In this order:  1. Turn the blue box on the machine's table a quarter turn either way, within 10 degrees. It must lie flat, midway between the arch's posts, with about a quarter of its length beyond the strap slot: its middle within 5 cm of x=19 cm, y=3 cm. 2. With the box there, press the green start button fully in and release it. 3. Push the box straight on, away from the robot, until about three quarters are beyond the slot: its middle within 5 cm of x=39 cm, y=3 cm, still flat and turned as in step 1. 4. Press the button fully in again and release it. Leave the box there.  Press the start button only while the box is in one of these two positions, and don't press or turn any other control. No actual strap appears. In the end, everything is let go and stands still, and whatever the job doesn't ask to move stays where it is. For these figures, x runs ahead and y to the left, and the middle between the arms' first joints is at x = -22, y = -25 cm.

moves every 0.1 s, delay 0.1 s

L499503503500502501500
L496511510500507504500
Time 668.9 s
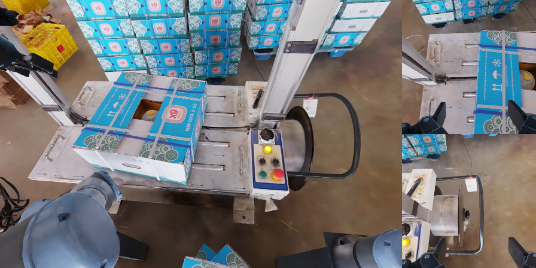C555 R644590347505587549599501488087 L379594377505589546599500488088

L493525520499515509500
L491541532499525515500
L492557542498534520500
L495572550498541524500
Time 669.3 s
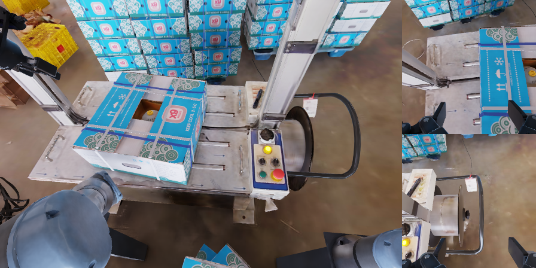C555 R644590347505587549599501488087 L377599381504589545597507477088

L501583553498547527500
L509591552498550529500
L517593547498551529500
L523591539498549528500
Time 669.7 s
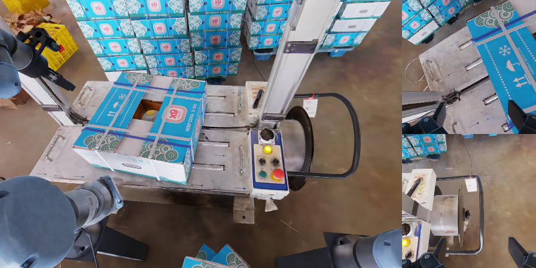C555 R644590347505587549599501488087 L377617393501590543579526444088

L526583531498544526500
L525570522499537522500
L520553514499528517500
L514534508499518511500
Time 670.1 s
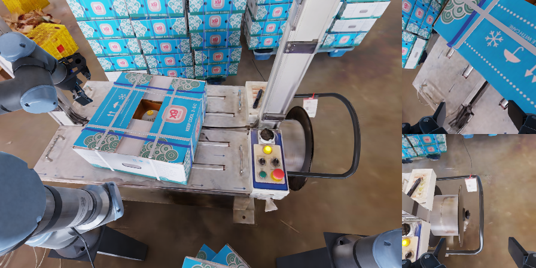C555 R644590347505587549599501488087 L382636401498590543549538422088

L508520504499511506500
L504510502500506503500
L502505501500503501500
L501503501
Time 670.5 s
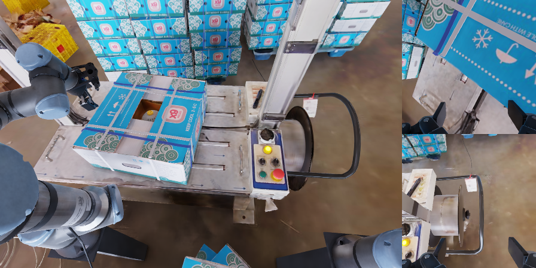C555 R644590347505587549599501488087 L385644403496590543533542415088

L501502500
hold
L500500502499501501500
L500498508498505502500
L500496518495510504500
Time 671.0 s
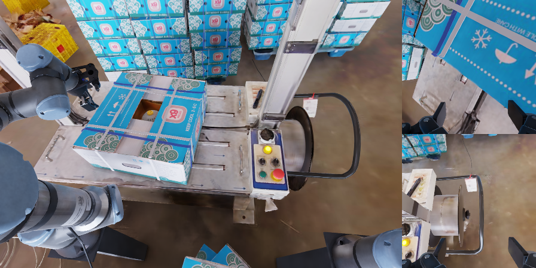C555 R644590347505587549599501488087 L386644403496590543532542415088

L499493529492517506500
L500491541489523509500
L501491551487530510500
L503492560484536512500
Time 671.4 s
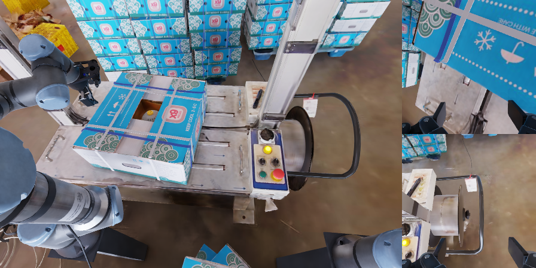C555 R644590347505587549599501488087 L386643409497592538519538409088

L505495567483541512500
L509498572481545512500
L512503574480548512500
L516508574480550511500
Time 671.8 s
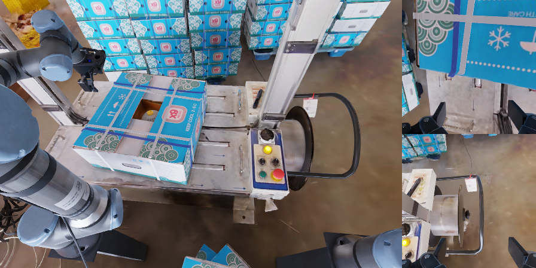C555 R644590347505587549599501488087 L387642424497597526485525404088

L519513571480550510500
L522516567480549508500
L523519561481546507500
L523520553483542506500
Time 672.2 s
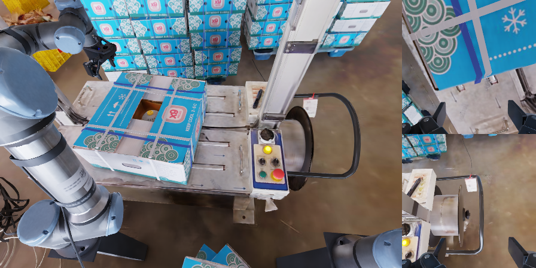C555 R644590347505587549599501488087 L392644441496599511445507416088

L522520544485537504500
L519518534487530503500
L515514525491523502500
L510510516494515501500
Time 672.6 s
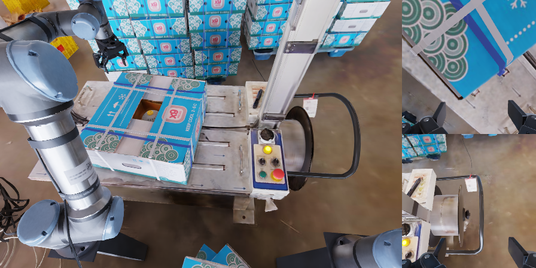C555 R644590347505587549599501488087 L397649452493600500422494438088

L506506509497509501500
L503503505498504500500
L502502502
L501501501
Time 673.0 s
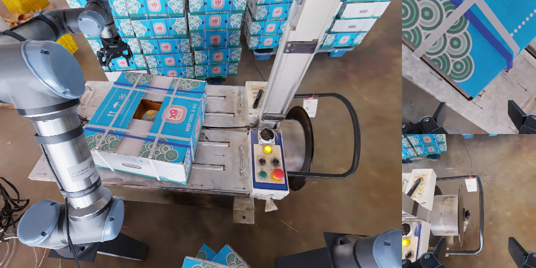C555 R644590347505587549599501488087 L399650455492600497416492446088

hold
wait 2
R495502501
R482509505498498501500
R462520509496495502500
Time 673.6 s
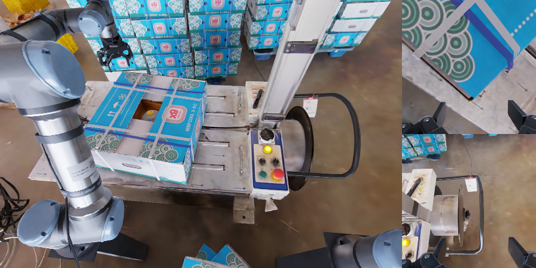C555 R644590347505587549599501488087 L400651455492600496416491446088

R437534512493491503500
R412547511491488504500
R389559505488485504500
R409548501490488503500
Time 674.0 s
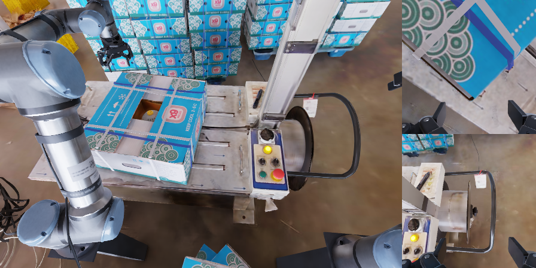C555 R631597350499589545600503494087 L400651455492600496416491446088

R397555491489487502500
R389561479488485500500
R410549480491488500500
R401556467490487498500
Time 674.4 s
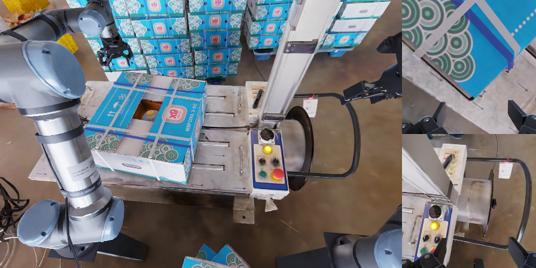C555 R605610350493593536600506506087 L400651455492600496416491446088

R398560454489486497500
R419549460492489497500
R417553448491487496500
R421554440492487495500
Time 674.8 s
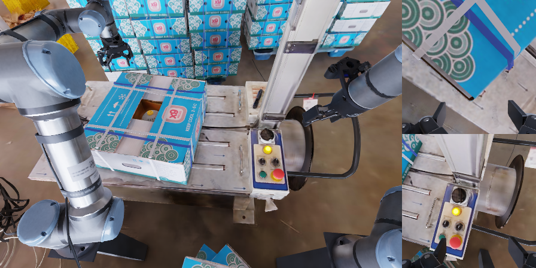C555 R582623342490596527599505516087 L400651455492600496416491446088

R424556433492486494500
R432554431493487493500
R445547437495489494500
R461535450496492495500
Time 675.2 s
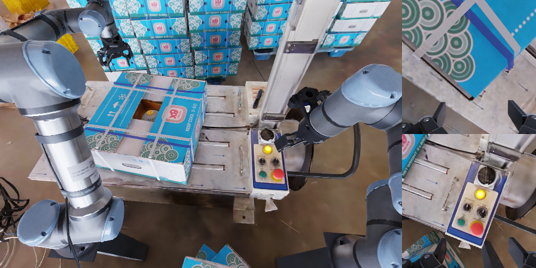C555 R563636328492598519596503526087 L400651455492600496416491446088

R476523466498495497500
R487513480499497498500
R493507490
R497504495
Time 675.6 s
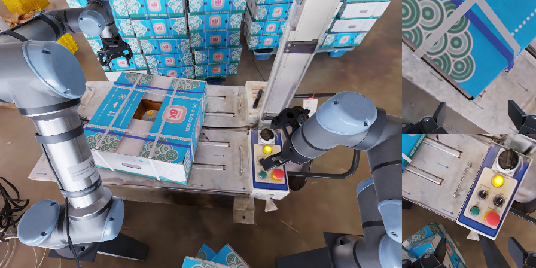C555 R556643319494598517595501531087 L400651455492600496416491446088

R499502498
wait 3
R495499500
R482495502499498499500
R462490504498496498500
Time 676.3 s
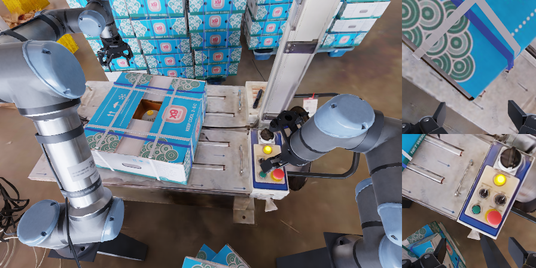C555 R555643318494598517595500532087 L400651455492600496416491446088

R438485507497493497500
R414484510497491496500
R392488512496489496500
R376496513495488495500
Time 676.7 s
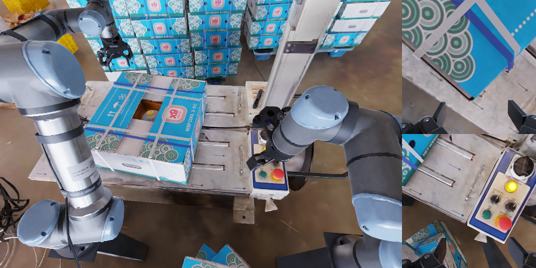C555 R545641320496599515594499535087 L400651455492600496416491446088

R400500510496490497500
R394509511496490496500
R392519511496490497500
R388528511495490496500
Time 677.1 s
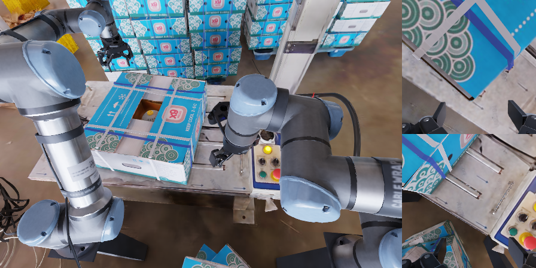C555 R516640324498599510589497545087 L400651455492600496416491446088

R391535510495490497500
R404537508496491497500
R427531506497493498500
R452522503498495498500
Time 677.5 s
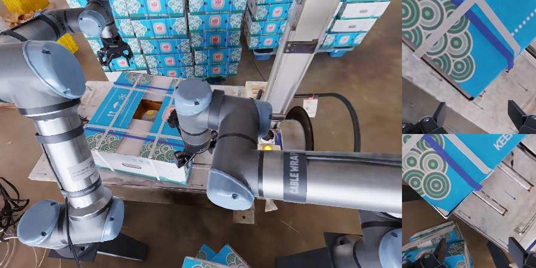C555 R493646327500600507586496551087 L400651455492600496416491446088

R472514502499497499500
R485507501
R493504500
R496502500
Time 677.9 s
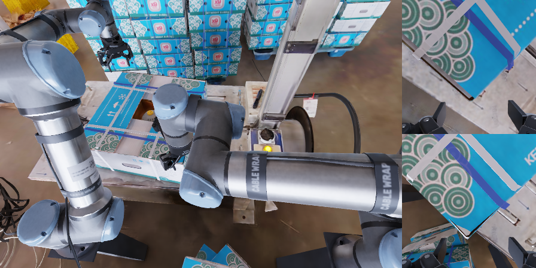C555 R482651328501600505584496554087 L400651455492600496416491446088

R498501500
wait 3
R495503501500500500493 L502505498500500499493
R492507503500500500493 L505510495500501498493
R488510504500500500493 L507514493499501497493
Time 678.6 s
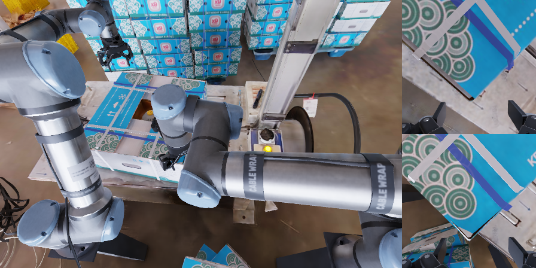C555 R481651329501600505584496555087 L400651455492600496416492446088

R489509504 L506513493499501497490
R492513503 L505514495499501497500
R495516502 L503514497
R498519501 L501514498500500497500
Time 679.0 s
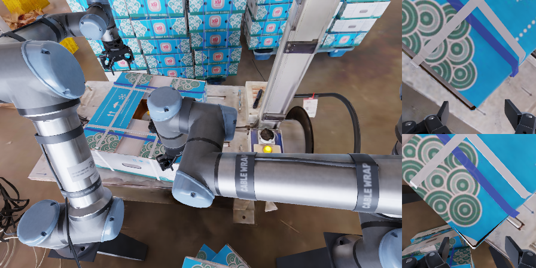C555 R479654329501600505584496555080 L401654453494600495416493447081

R500522501 L500515499
R501524501 L500516500500500497500
R501525501500501500500 L500517500
R501525500 L500517500499500497500
